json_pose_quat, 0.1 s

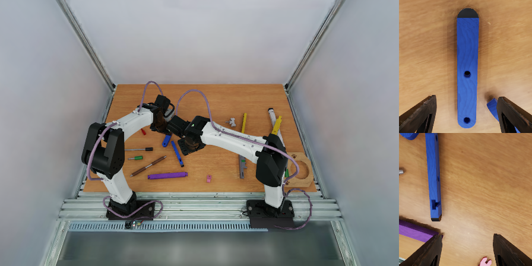R 241 44 136, 23 11 -97, 41 -91 0, 46. L 371 176 73, 25 -7 -97, -30 -95 -1, 56. Camera -107 4 858, 51 0 -86, 0 -100 0
{"right": {"position": [0.241, 0.044, 0.136], "rotation": [0.029, -0.969, -0.210, -0.124], "gripper": 0.046}, "left": {"position": [0.371, 0.176, 0.073], "rotation": [0.016, 0.980, -0.153, 0.128], "gripper": 0.056}}

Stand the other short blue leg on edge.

{"right": {"rotation": [0.029, -0.969, -0.211, -0.124]}, "left": {"position": [0.379, 0.172, 0.046], "rotation": [0.017, 0.980, -0.154, 0.126]}}
